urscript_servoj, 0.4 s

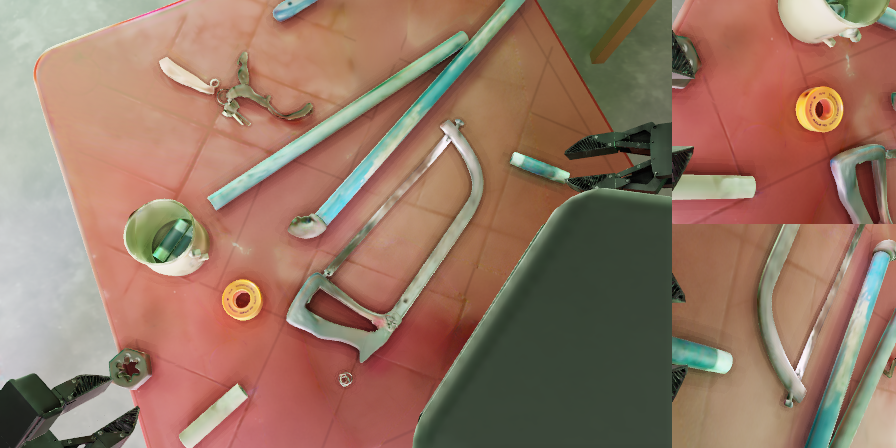R joints 30 -92 77 -88 -34 -69 -26, 108 -418 58, 65 44 -63, 57 -82 2, 41. L joints -8 70 -17 -120 9 26 -72, 352 254 146, -2 -50 -86, -100 3 0, 46. Camera 169 61 836, 18 -21 -96, -75 -66 0
servoj([0.5202, -1.6051, 1.3386, -1.5396, -0.5958, -1.2124, -0.4563]) # right
rq_move(159) # right
servoj([-0.1320, 1.2206, -0.2958, -2.0981, 0.1617, 0.4569, -1.2591]) # left
rq_move(146) # left

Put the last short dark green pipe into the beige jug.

servoj([0.5345, -1.5626, 1.3550, -1.4684, -0.6427, -1.2802, -0.4181]) # right
rq_move(156) # right
